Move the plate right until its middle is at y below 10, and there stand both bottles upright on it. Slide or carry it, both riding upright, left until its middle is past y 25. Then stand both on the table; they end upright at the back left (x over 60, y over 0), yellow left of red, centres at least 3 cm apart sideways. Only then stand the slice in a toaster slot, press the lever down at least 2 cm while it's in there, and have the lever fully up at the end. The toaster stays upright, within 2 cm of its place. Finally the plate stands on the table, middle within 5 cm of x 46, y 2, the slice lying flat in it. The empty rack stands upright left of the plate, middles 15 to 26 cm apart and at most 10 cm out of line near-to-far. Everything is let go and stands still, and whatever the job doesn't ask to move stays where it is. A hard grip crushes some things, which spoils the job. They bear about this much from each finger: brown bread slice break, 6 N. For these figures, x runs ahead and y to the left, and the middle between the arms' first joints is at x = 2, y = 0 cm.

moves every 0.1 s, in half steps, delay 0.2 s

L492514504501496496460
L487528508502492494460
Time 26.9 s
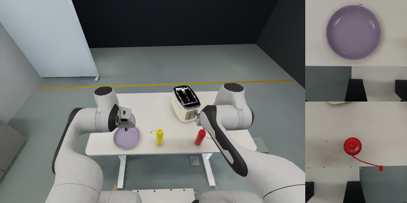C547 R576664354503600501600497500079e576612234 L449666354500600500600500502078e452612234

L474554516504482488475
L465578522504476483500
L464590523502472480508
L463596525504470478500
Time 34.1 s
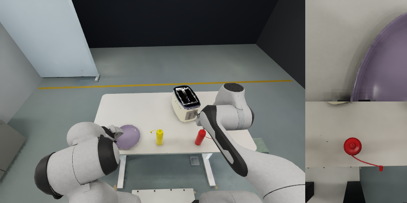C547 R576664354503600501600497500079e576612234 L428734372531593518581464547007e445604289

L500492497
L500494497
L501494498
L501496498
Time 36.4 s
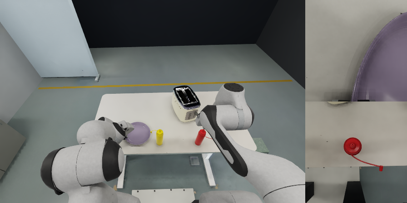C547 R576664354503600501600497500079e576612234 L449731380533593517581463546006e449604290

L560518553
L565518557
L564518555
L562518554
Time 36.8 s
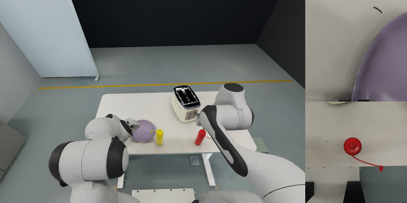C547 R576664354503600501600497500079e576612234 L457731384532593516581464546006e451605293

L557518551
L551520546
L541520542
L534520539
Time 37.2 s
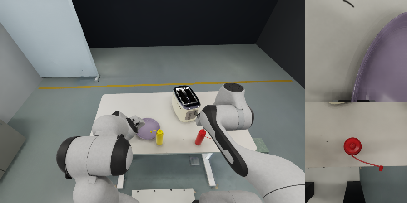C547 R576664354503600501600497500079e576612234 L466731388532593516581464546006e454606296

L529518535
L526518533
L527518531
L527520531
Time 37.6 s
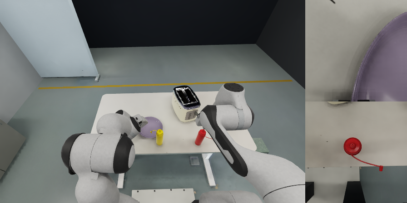C547 R576664354503600501600497500079e576612234 L470732391532593516581464546006e456607299

L527520531
L522520528
L516520526
L513518524
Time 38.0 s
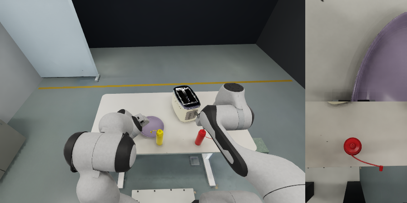C547 R576664354503600501600497500079e576612234 L473732392532593516581464546006e456607300

L509518521
L509516521
L509516521
L509516519
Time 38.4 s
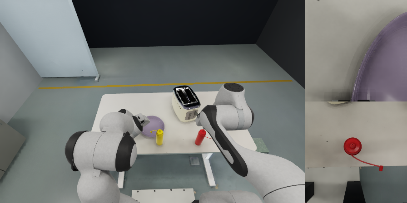C547 R576664354503600501600497500079e576612234 L473732393532593516581464546006e457607301

L505512513
L501506508
L497500505
L496500499
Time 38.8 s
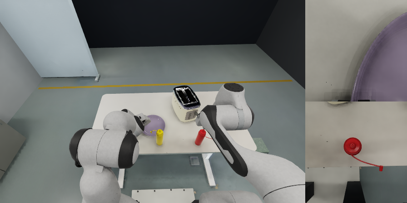C547 R576664354503600501600497500079e576612234 L475734395531593517580464547007e458608303

L495500497
L495500497
L495500497502500501529
L495500497502500501529
L495500497500502500524
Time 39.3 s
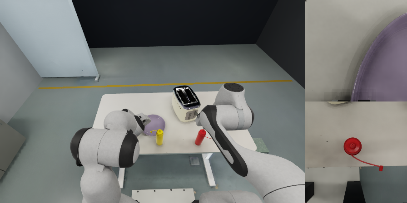C547 R576664354503600501600497500079e576612234 L475734396531593517580464548009e459609304

L501496496
L502492497
L502492497
L502492497
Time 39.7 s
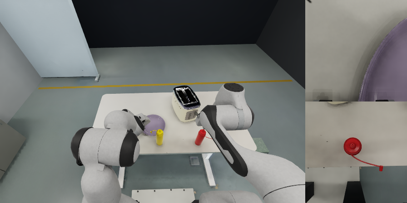C547 R576664354503600501600497500079e576612234 L474735396531594517581465547035e459609304

L502492497
L502492497
L499478494
L494466491
L485432480
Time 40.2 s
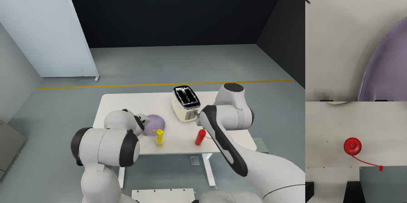C547 R576664354503600501600497500079e576612234 L474735396531594518581465547035e458609304

L476402468497504500500
L487376453497510505500
L500362441496516509500
L527368431494524515500
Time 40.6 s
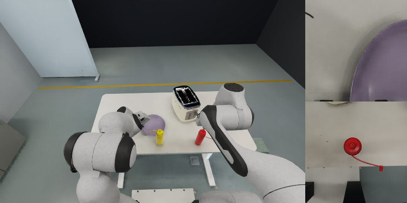C547 R576664354503600501600497500079e576612234 L473726396531593518582464544035e456606297

L544382425493530520500
L561402425494534525509
L567420430495534528509
L569430434495536528505
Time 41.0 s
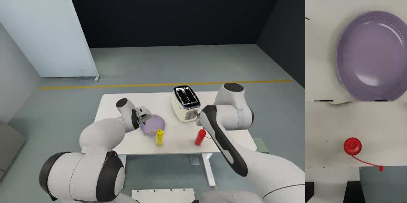C547 R576664354503600501600497500079e576612234 L479704387527596511591471528038e450603278

L569434441495536528500
L570432447495536531500
L569428451495536531500
L569428456495536531500
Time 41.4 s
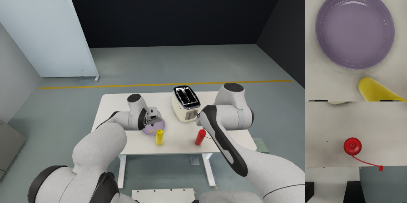C547 R576664354503600501600497500079e576612234 L490695378519598505598481510043e449603269

L566430459496534529500
L550444472499526526500
L533458482499518522500
L511476495500508517500
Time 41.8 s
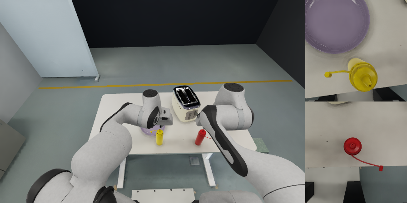C547 R576664354503600501600497500079e576612234 L503685370508600500599492489043e449603265

L498490503501502513500
L490496507499498512500
L489498509500498510500
L489498509500498510500
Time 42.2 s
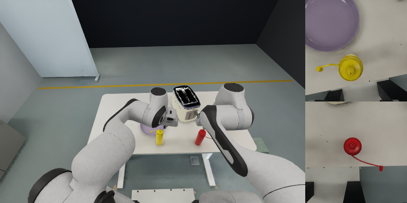C547 R576664354503600501600497500079e576612234 L507681367504600500598496482043e449603264

L489498509500498510500
L491498509500496507500
L497500508499496504500
L500502507
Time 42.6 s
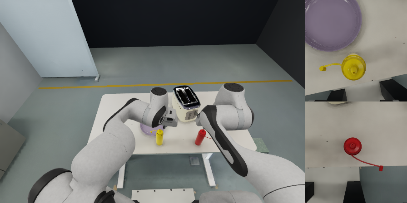C547 R576664354503600501600497500079e576612234 L505680367502600500598499481043e449603264

L501504506
L500504503
hold
hold
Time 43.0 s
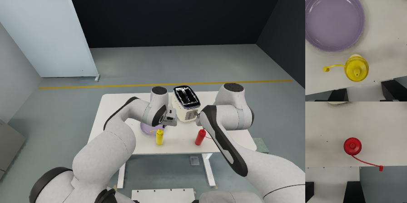C547 R576664354503600501600497500079e576612234 L505680368500600500598500482043e450603265

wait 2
L502514504
L503530510
L504558518
L507582525
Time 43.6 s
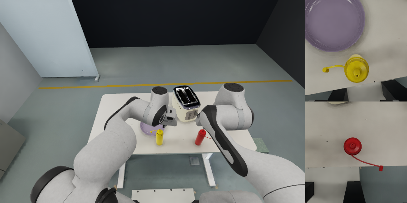C547 R576664354503600501600497500079e576612234 L505681368500600499598500483043e450603266

L506594526
L504590518
L502578511
L501550506
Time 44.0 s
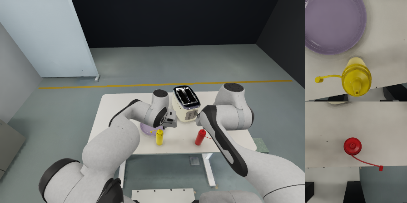C547 R576664354503600501600497500079e576612234 L506690371500600498599500483043e452602271

L499528502506500499500
L499512502507500497500
L498506499507500497500
L498506499507500497500
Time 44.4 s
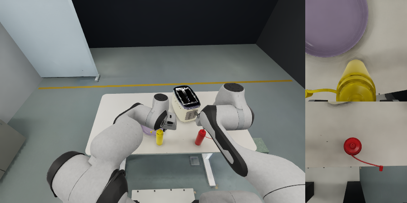C547 R576664354503600501600497500079e576612234 L506698372499600497599500483043e454602275

L498506499507500497500
L497506498506500499460
L496504495504500498460
L496500495503500500474
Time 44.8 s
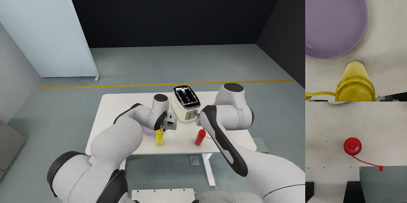C547 R576664354503600501600497500079e576612234 L507698373500600498599500483035e454602275

L496498495501500498484
L498498496500500500484
L498498499500500500484
L500488500
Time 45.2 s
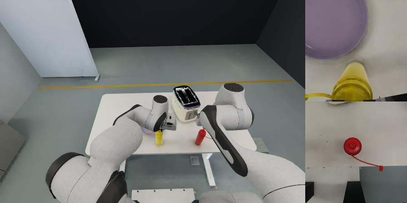C547 R576664354503600501600497500079e576612234 L506699372500600500599500483016e454602274

L502476501
L502450501
L502426501
L500424500
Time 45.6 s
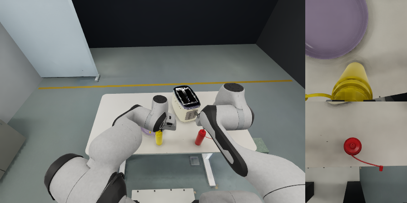C547 R576664354503600501600497500079e576612234 L506698372500600501599500483016e453602273

L502430501
L502454501
L502474501493500503490
L502488501493500503490
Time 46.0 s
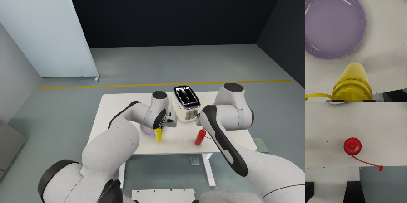C547 R576664354503600501600497500079e576612234 L506688372501600503599500483016e452602269

L502492501493500503490
L503492502493500503490
L503492502493500503490
L505492503
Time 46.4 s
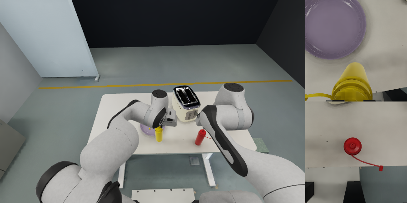C547 R576664354503600501600497500079e576612234 L506687372501600502599500483016e452602269

L504496505
L504500505
L504504505
L503504502
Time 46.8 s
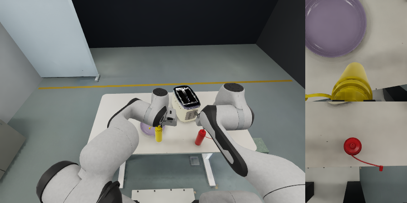C547 R576664354503600501600497500079e576612234 L506685372500600501599500483016e452602269

hold
hold
hold
hold
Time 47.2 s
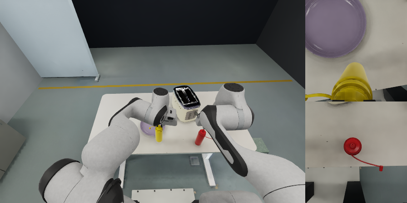C547 R576664354503600501600497500079e576612234 L506686372500600500599500483016e452602270

hold
L497500508500496500490
L493500517500490500490
L485502541500478500490
L479506566500468500490
L475510586500460500490
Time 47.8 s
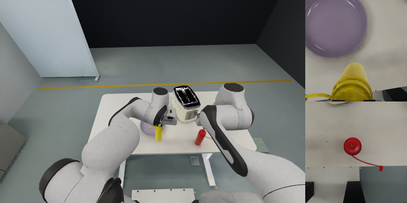C547 R576664354503600501600497500079e576612234 L506686373500600500599500486016e453602271

L473512599500456500490
L481512578500468500490
L483512579500468500490
L484510577502466501490
